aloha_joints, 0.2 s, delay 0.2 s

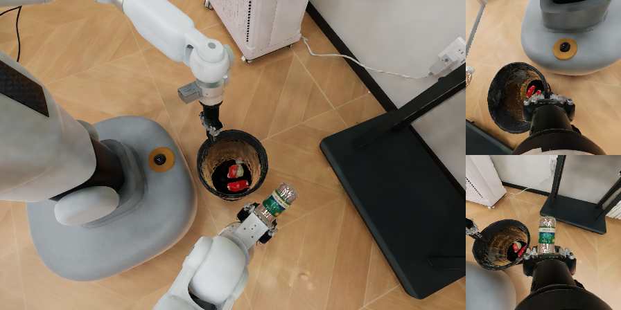R joints -37 0 -29 122 88 -29 18, 419 -333 403, 54 14 -83, 31 -95 4, 54. L joints 3 -64 57 -87 14 -19 71, 379 -36 313, -20 -28 -94, -20 95 -24, 12. Camera 309 -348 1049, 15 30 -94, 90 -44 0
[0.050, -1.120, 0.988, -1.525, 0.252, -0.339, 1.237, 0.12, -0.639, -0.003, -0.506, 2.121, 1.528, -0.507, 0.321, 0.54]

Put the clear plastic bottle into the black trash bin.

[0.050, -1.120, 0.988, -1.525, 0.252, -0.339, 1.237, 0.00, -0.630, 0.051, -0.499, 2.315, 1.502, -0.391, 0.470, 0.13]
